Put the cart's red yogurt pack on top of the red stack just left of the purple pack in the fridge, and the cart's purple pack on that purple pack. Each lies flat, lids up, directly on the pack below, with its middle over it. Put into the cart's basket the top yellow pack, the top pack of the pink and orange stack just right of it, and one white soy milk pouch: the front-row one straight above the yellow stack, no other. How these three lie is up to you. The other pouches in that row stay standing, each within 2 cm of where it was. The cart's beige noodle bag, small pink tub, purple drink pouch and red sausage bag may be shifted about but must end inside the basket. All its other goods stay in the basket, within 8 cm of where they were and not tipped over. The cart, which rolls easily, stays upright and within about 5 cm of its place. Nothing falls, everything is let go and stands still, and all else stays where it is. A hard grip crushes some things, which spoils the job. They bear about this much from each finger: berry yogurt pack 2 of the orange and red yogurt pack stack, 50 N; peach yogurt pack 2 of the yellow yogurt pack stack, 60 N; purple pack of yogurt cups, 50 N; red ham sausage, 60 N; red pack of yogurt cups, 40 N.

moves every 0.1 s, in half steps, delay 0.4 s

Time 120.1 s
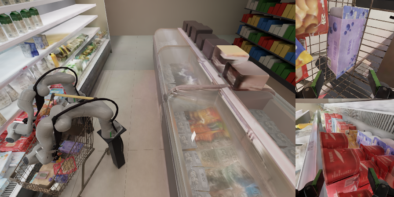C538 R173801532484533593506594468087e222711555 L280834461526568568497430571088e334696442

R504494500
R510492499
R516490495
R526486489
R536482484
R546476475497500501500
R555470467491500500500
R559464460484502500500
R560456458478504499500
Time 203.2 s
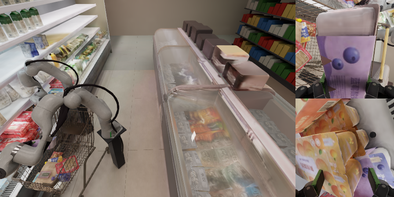C538 R154832593449583524573556461088e202668591 L287737408476555580493417555066e355660452

R630552526496504479500e496522479
R641554530496504479500e496522477
R633554528496506477500
R638552528496506477500e496522477
R637554530496506477500e496524475
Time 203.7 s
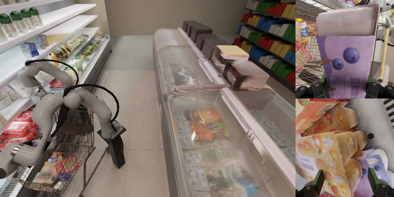C538 R156832593448582524572557461088e202667591 L287737408476555580493417555066e355660452

R630552529496506477500
R634556531496506477500e494526474
R634556531496506477500e492528473
R628554530495506477500
R636556532496506475500e495528472
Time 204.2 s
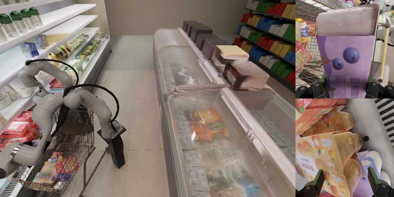C538 R160832593447582523572558462088e203667591 L287737408476555580493417555066e355660452

R636558532496506475500e493530471
R629554530497508476500
R629556530497506476500e493528471
R628556530497506476500e493530471
R623552529497508476500
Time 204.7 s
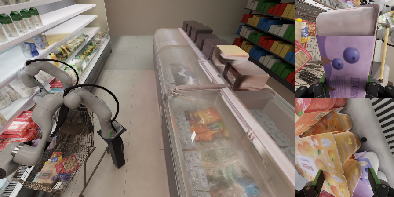C538 R162832594447581523572558461087e203667591 L287737408476555580493417555066e355660452

R627550531497508476500
R630546533497508476500
R635544533497508476500
R628542532496508477500
R626540533496508477500
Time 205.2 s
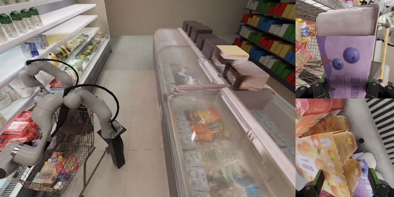C538 R164832594447582523572558462088e204666591 L287737408476555580493417555066e355660452

R630544533496508477500e498522474
R636546534496508477500e498524474
R632548534496508477500e498526471
R630550533496508477500
R624546532498506478500
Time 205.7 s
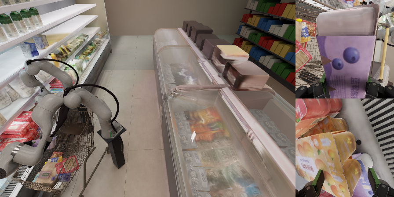C538 R167832594448582523573557462088e204666590 L287737408476555580493417555066e355660452

R618546531496506477500e493526476
R617548533496506477500e493526476
R611544531496506477500
R604544530498506478500
R500500500500500500500
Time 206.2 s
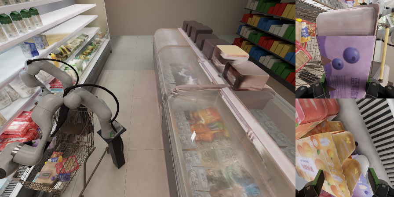C538 R170832595448582523573557461088e205665590 L287737408476555580493417555066e355660452

R500500500
R500498500
R504500500
R504500500
R504500500e498498503
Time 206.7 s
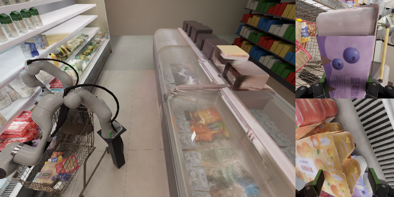C538 R171832595448582523573557461087e206665590 L287737408476555580493417555066e355660452

R504500500e498498503
R504500500
R504500500
R504500500
R504500500
R504500500
R504500500
R504500500
R499494506497496489500
R493490512494494478500
R487484516492490468500
R478480522491488463500
R476482523492490473500
R472486521496492486500
R476490514499492497500
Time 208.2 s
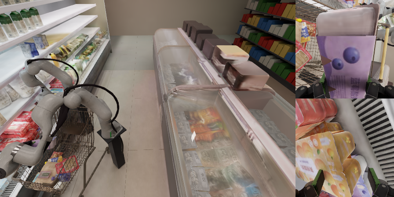C538 R172831595453586521577551461087e205664592 L287737408476555580493417555066e355660452

R483490506500492500500
R483492506501492503500
R483492506501492503500
R484492505501494503500
R486492504
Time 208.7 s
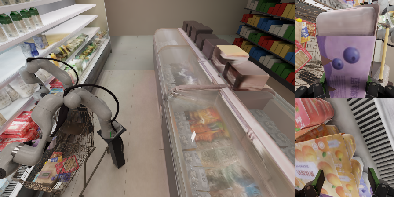C538 R171830597465592517583539461087e202663598 L287737408476555580493417555066e355660452

R493494501
R497494498
R499494497
R501494498
R501494498
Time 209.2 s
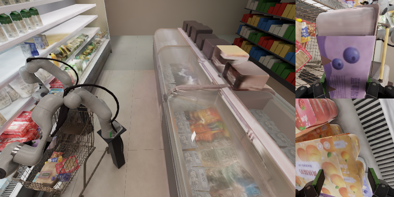C538 R169830598463592516584540464087e202662598 L287737408476555580493417555066e355660452

R501494498
R501496498
R503496499
R503496499
hold
R503498502
R503500502
R503500502
R503500502
R503500502
R503500502
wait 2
R499504502
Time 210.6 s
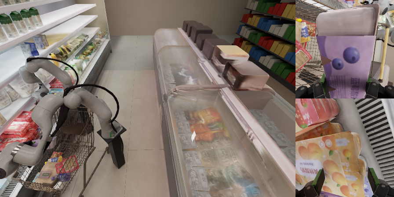C538 R168829597463592516584540464087e203662599 L287737408476555580493417555066e355660452

R497510501
R497522501
R497528501
R497544501
R499560502
R500570500
R499578497
R497578496
